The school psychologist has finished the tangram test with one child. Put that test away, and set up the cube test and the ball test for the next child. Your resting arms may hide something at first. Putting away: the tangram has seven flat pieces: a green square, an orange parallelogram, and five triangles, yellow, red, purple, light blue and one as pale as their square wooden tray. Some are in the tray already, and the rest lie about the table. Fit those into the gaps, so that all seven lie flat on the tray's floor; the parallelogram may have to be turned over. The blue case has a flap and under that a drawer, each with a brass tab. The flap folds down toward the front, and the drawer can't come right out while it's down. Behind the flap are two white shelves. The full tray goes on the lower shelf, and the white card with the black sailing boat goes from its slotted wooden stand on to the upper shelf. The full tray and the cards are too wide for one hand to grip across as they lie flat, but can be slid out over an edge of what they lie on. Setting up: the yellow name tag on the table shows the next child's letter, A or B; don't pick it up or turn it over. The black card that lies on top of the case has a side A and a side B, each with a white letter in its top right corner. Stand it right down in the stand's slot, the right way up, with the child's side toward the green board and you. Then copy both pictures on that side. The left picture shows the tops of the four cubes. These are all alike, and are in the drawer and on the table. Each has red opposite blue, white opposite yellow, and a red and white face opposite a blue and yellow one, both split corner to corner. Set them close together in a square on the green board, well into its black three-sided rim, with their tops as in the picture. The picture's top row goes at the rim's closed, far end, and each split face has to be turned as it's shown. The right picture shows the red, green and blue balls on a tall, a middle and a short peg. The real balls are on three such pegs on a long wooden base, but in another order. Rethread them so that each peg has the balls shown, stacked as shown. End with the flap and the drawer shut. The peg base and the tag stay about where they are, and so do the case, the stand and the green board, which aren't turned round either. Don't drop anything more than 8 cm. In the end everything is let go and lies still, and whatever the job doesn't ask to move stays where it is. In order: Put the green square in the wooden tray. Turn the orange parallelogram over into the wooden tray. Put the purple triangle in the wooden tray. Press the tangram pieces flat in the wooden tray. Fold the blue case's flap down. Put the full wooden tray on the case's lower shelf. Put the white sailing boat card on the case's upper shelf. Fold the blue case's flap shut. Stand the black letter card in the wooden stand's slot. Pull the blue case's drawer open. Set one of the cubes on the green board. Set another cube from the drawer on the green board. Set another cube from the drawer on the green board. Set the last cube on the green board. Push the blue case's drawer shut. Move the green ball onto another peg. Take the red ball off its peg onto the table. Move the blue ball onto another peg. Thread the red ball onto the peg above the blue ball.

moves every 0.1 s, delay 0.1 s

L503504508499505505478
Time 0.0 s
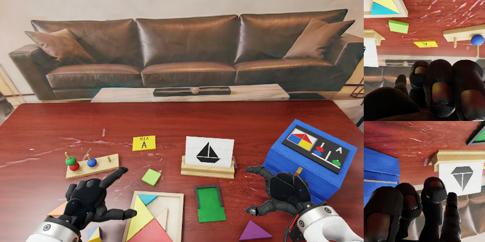C543 R550634315434574510474490404096e587592194 L457630312561573532471483594093e410592189

L506508516499509511478
L506507523499511514492
L508507524499512513500
L507506525499512513500
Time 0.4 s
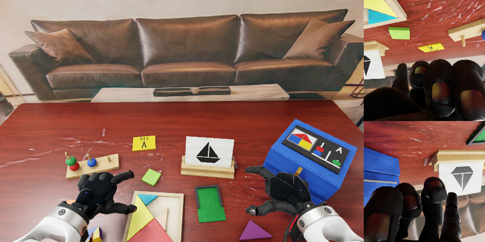C543 R550634315434574510474490404096e587592194 L460634318551583521489482598070e408593199

L506507524499511513500
L506506524500511513500
L507506524499511513500
L507506524499511513500
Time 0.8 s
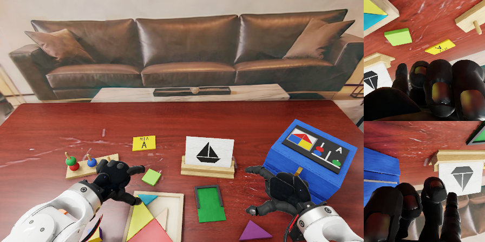C543 R550634315434574510474490404096e587592194 L463638326539591512506484599070e407593212

L507505525499511513500
L508506524499511513500
L509505524499511513500
L508505522499510512500
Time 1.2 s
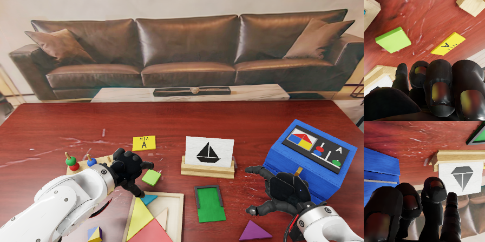C543 R550634315434574510474490404096e587592194 L466641334522597505524490596070e408592225

L507503520500509509500
L506503516500507507500
L504501510500504504500
L504501508499503503500
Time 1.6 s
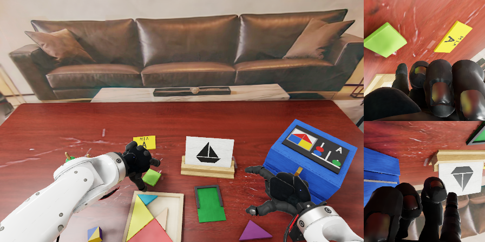C543 R550634315434574510474490404096e587592194 L468644340510599502536495593070e411590236

L503502508499503504500
L504502508500504505500
L504502507500504504500
L504502507500503504500
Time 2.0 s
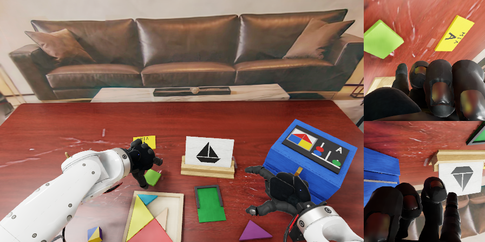C543 R550634315434574510474490404096e587592194 L469645343504600500541498591070e413589240

L503502508500503504500
L504501505499503502500
L502499503
L501499502
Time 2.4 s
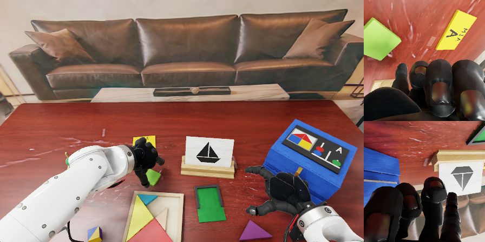C543 R550634315434574510474490404096e587592194 L469646345500600500545500590070e415588243

hold
hold
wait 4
L500503499
L500506499
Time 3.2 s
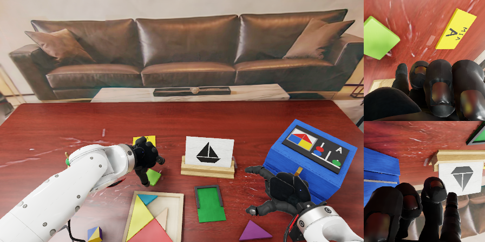C543 R550634315434574510474490404096e587592194 L470645345500600500545500589070e415588244

L500506499
L500507498
L500508498
L499508498
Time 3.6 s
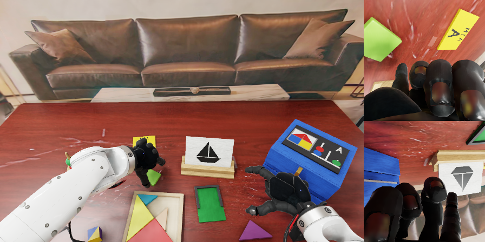C543 R550634315434574510474490404096e587592194 L470647345500600500545500589070e415588243

L499507498
L500508499
L500507499
L500505499
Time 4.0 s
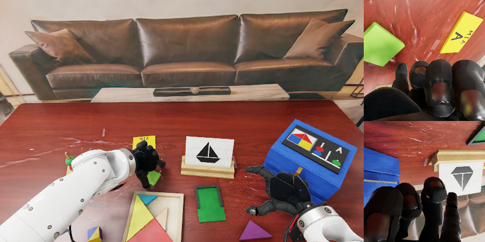C543 R550634315434574510474490404096e587592194 L470650345500600500545500589070e416588243

L499504499
L499505499
L499506499
L500506499
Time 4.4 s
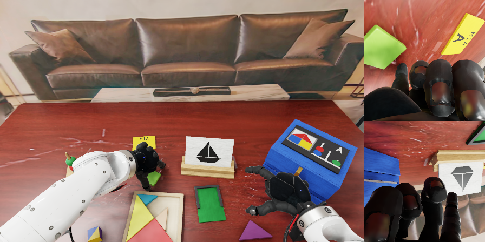C543 R550634315434574510474490404096e587592194 L470651345500600500545500589070e416589243

L500506499
L500500500
L500500500500500500500
hold
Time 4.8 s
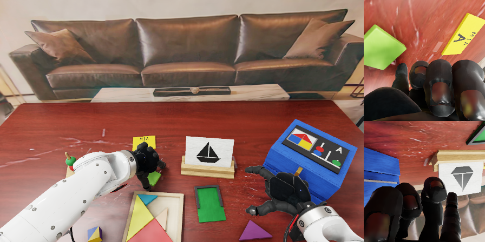C543 R550634315434574510474490404096e587592194 L470651345501600500545500589070e417589244

hold
L499501499
L499501499
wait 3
L497500499500500501460
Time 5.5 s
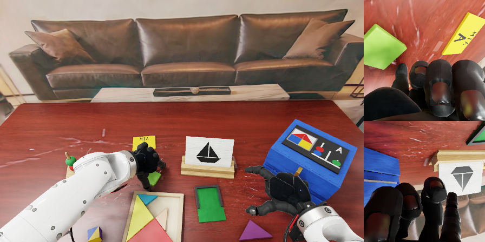C543 R550634315434574510474490404096e587592194 L470652345501600500545499589070e417589243

L496499497500500502460
L496500498500500501481
L499500499500500500488
L500500500500500500488
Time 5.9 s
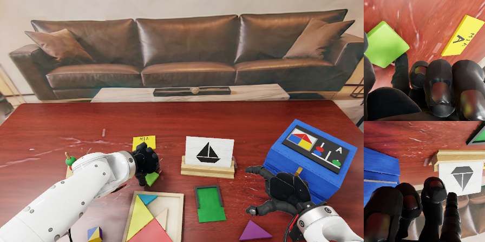C543 R550634315434574510474490404096e587592194 L469651344500600500545500589042e416589243

L500500500500500500488
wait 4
L500488499
L500476498
L502474494500492500490
L504481489500484500490
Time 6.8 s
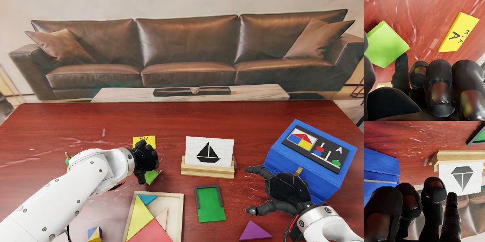C543 R550634315434574510474490404096e587592194 L469646344499600500542501591042e415589242

L509488482500482499490
L512491481501482498490
L511493481500482498490
L511495480500482499490
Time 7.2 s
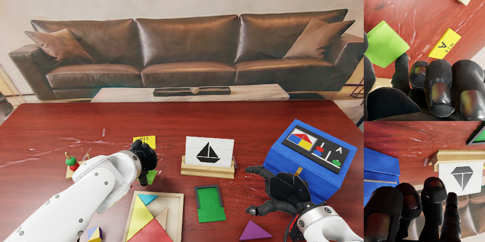C543 R550634315434574510474490404096e587592194 L470641338498600500516500599042e418593235

L511495481500482499490
L513497480500483498490
L512498481500482498490
L512500481499482499490
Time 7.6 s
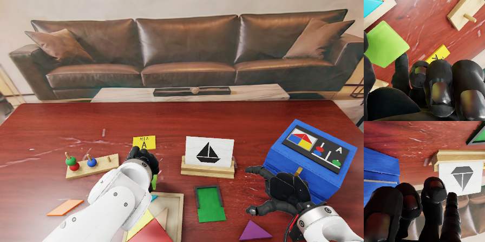C543 R550634315434574510474490404096e587592194 L471639331498600501488499599042e424597231

L513500481499482499490
L513501482500482498490
L512503482500482498490
L511505481499482499490
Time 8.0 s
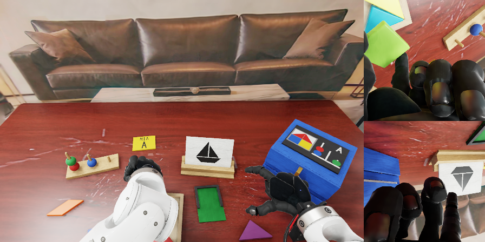C543 R550634315434574510474490404096e587592194 L473639324498600501461499592042e434600228

L511507482499484499490
L511508485499486498490
L508507488499489499490
L507507492499493499490
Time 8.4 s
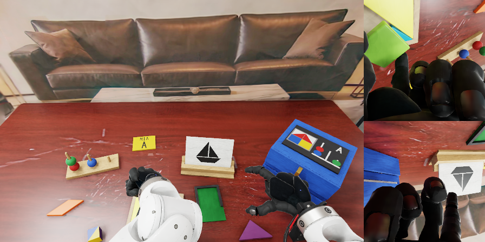C543 R550634315434574510474490404096e587592194 L476642317499600500440499580042e443601226

L505508495500496499490e518502490
L503508496500497500490e517502488
L504509494498497499490
L503508496499497499490
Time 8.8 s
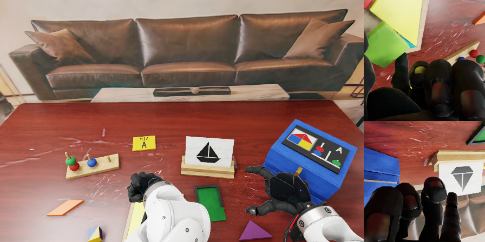C543 R550634315434574510474490404096e587592194 L477644316499600500436499577042e448601224

L502506498500497500490
L502504498e510500494
L502501499e508500495
L502501498
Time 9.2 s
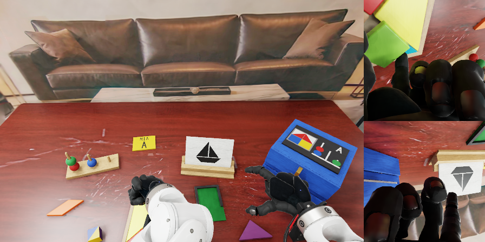C543 R550634315434574510474490404096e587592194 L477646315498600500434499575042e451601223

hold
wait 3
L501503502500495499490
L502505503501490499490
L503504503501492499490
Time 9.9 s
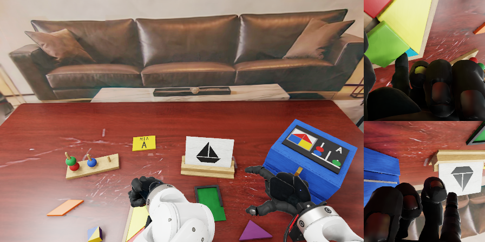C543 R550634315434574510474490404096e587592194 L477647315499600500429499570042e454601222

L504503502500497499490e516497497
L501503502e513498495
L502504498
L500503498
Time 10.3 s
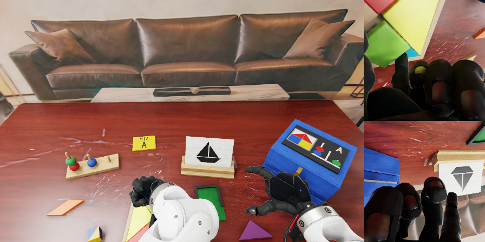C543 R550634315434574510474490404096e587592194 L478648316500600500427500568042e458600222

L500502499
L500500500
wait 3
L500500500500500500515
L500499500500500501515
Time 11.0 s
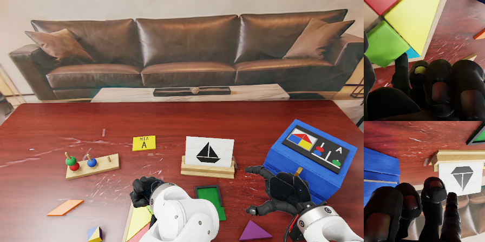C543 R550634315434574510474490404096e587592194 L478648316500600500427500568042e458600222

L500499500500500501509
hold
L501499498
L502499497
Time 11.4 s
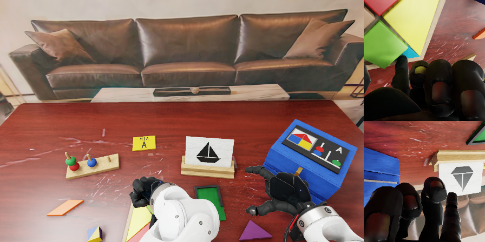C543 R550634315434574510474490404096e587592194 L478648316500600500427500568051e458600222

L502500495
L502500495
L502499495
L502499495e506500492
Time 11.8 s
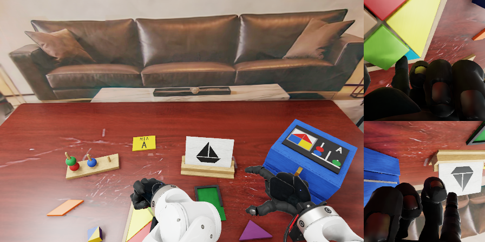C543 R550634315434574510474490404096e587592194 L479648314499600500427499568051e458600221

L502497496e506500492
L502496496
L501496498
hold
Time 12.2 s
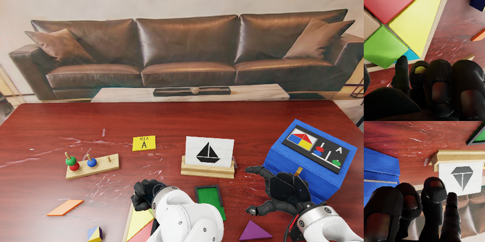C543 R550634315434574510474490404096e587592194 L479647313499600500427499568051e460600219

hold
hold
L500499506
L500498512
L503497515
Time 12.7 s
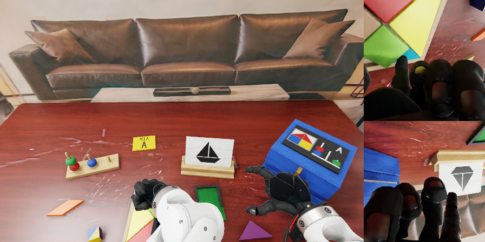C543 R550634315434574510474490404096e587592194 L480647314499600500427500568051e460600220

L506497514
L510498512
L511499510
L513499510
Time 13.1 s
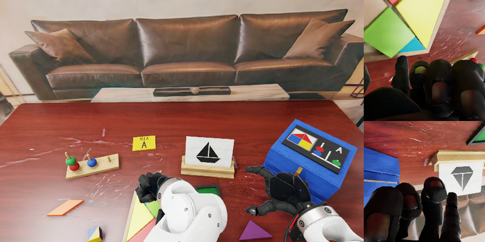C543 R550634315434574510474490404096e587592194 L482646319499600500427500568051e463598225

L513500510
L508502507
L503504503
L499504500
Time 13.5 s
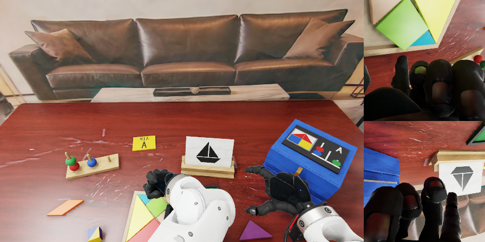C543 R550634315434574510474490404096e587592194 L486647321499600500427500568051e466597228

L499502498
L499501496
L498501495e494503498
L498501495e493503498
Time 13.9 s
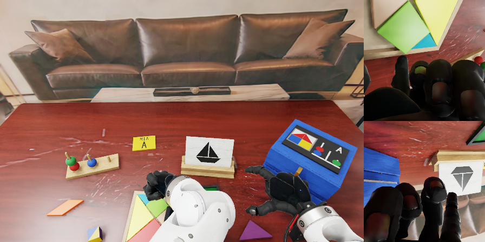C543 R550634315434574510474490404096e587592194 L486648320500600500427500568051e465597227

L497500496
L498500496
L498500497
L498494499
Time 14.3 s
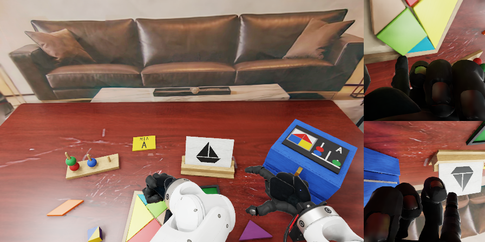C543 R550634315434574510474490404096e587592194 L486648318500600500427500568051e464598226

L499488500
L500491500
L500497500
hold
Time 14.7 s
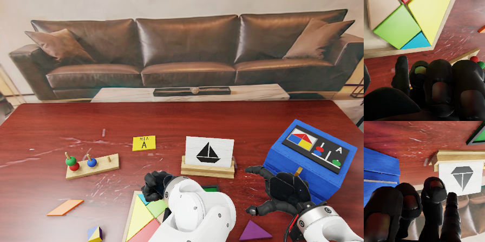C543 R550634315434574510474490404096e587592194 L486645318499600500427499568051e463598226

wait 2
L486490500
L472480499
L462483500501500500500
L461492500
